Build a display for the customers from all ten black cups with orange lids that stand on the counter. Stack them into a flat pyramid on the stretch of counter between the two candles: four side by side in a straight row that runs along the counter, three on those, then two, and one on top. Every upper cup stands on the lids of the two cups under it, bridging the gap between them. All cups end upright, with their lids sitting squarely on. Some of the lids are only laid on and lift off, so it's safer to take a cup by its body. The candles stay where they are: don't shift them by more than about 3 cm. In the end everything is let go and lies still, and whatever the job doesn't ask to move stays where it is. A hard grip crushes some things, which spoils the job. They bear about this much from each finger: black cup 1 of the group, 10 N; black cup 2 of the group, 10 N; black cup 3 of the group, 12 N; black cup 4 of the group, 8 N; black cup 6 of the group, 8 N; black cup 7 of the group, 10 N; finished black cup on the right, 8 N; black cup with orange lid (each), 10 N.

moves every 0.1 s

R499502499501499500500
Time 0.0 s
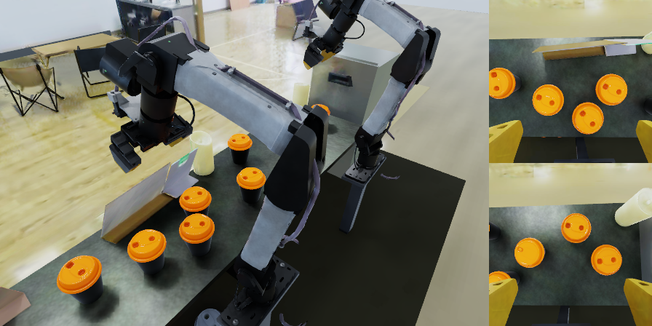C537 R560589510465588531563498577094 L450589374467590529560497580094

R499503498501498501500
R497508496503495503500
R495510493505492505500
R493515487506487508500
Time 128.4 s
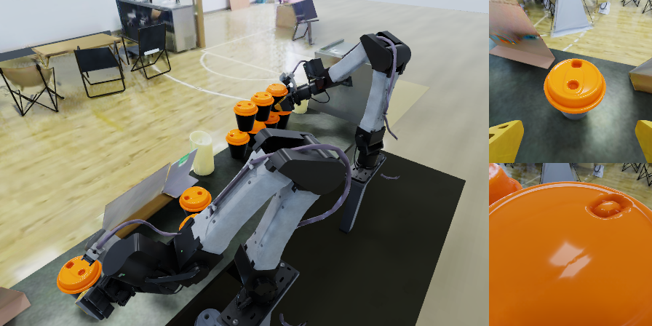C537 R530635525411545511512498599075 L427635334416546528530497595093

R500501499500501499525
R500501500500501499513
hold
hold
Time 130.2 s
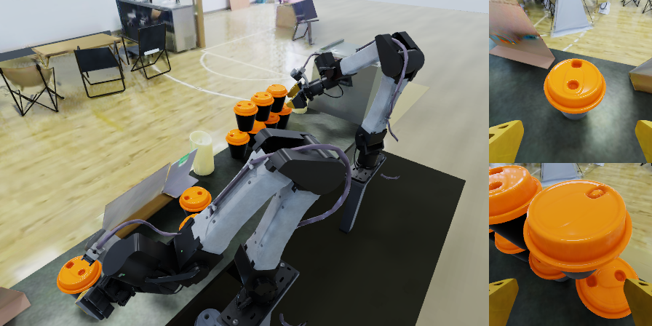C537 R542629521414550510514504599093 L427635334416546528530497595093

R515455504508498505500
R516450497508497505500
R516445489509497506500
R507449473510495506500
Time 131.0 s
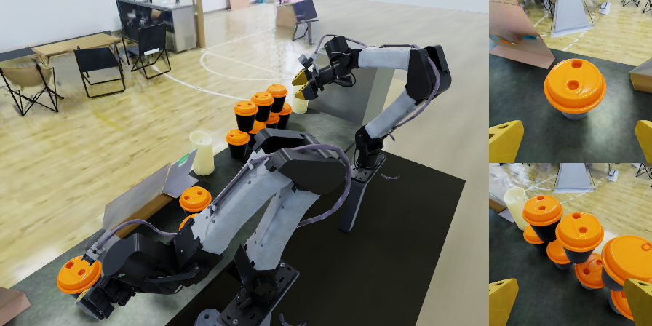C537 R544610502411545503501496600093 L427635334416546528530497595093

R471504442498494500500
R470508445497495499500
R470511449496496498500
R468513452496497498500
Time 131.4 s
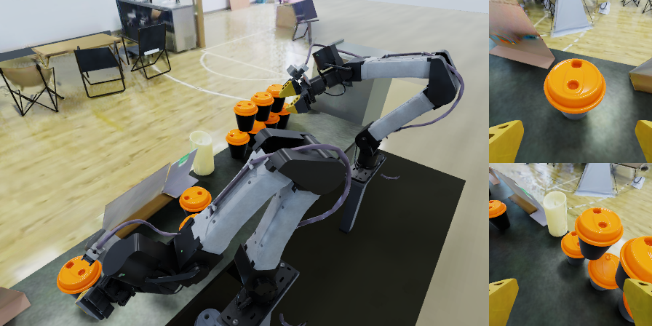C537 R531612477411544487483495598093 L427635334416546528530497595093

R466514453497498498500
R465517454498498497500
R464519456498498497500
R462520458499498497500
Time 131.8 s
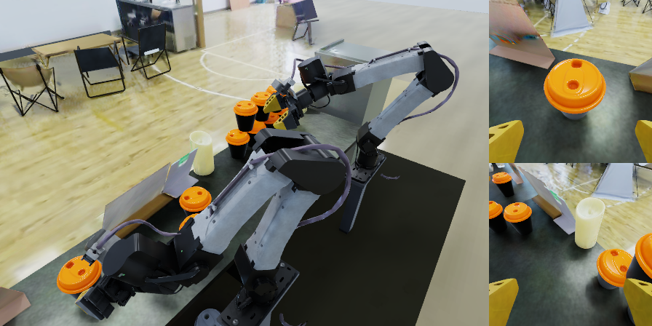C537 R518617457414544476471496596093 L427635334416546528530497595093

R461520457499498497500
R460518457500497498500
R457510457500497501500
R453502456500497504500
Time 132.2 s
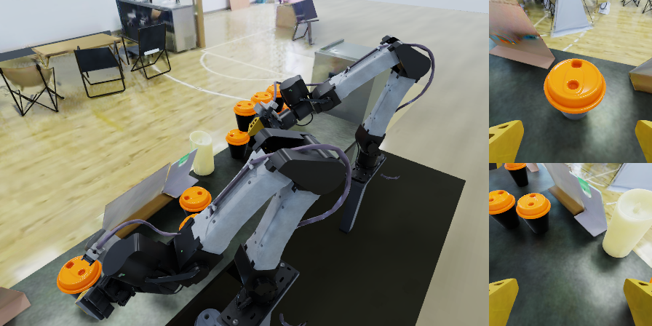C537 R507627439419548468462498593093 L427635334416546528530497595093

R452501454500496504500
R452504453499496503500
R452505453499495503500
R454504454499495504500
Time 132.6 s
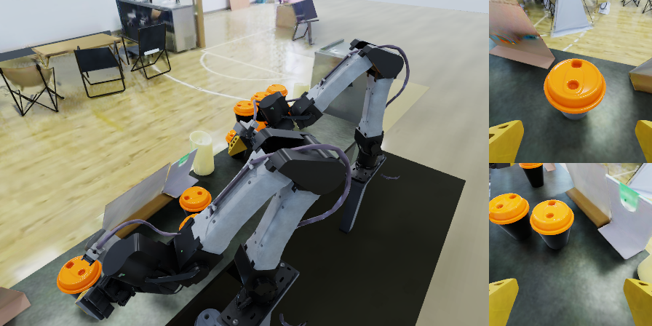C537 R495633423422549461454499589093 L427635334416546528530497595093

R455504455499495504500
R461501461499496504500
R466499468499497504500
R474494478499499504500
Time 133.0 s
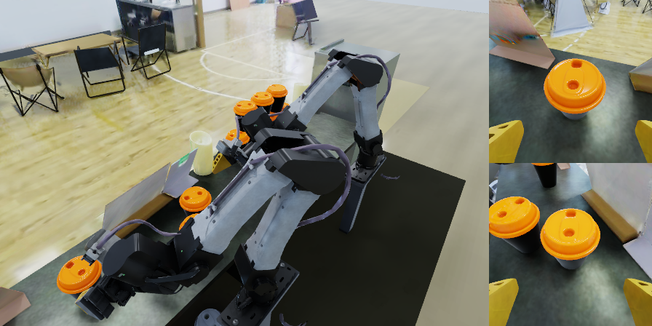C537 R484639408426549455447499585093 L427635334416546528530497595093

R479491486499500505500
R485489493499501505500
R488488497499501504500
R489488499499502504500
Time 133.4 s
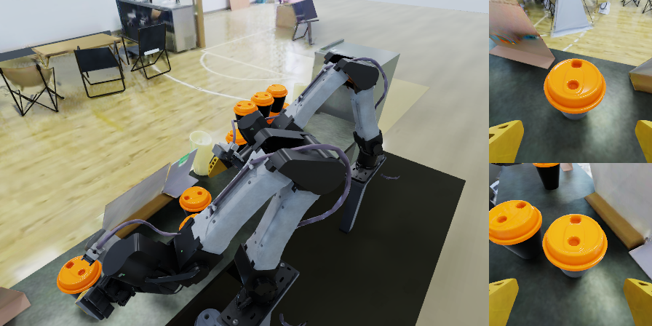C537 R482640405426549454447498585093 L427635334416546528530497595093

R489488499499502504500
R490489499499501503500
R490489498499501503500
R490488498499501503500
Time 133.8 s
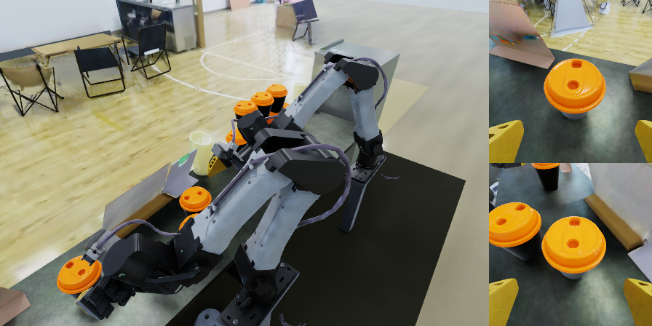C537 R481639405425548454447498585093 L427635334416546528530497595093

R491490499499501503500
R492491499499501503500
R492491499499501503500
R492491499
R492491499
R492491499
R493492499
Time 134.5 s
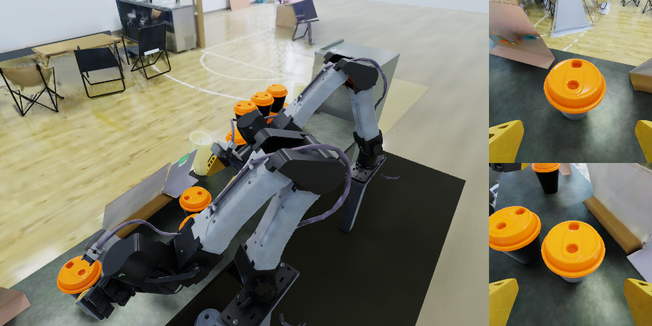C537 R480638405424547454447498585093 L427635334416546528530497595093

R495494500
R497497500
R498498500
R498498500
R498498500
R498498500
R498498500
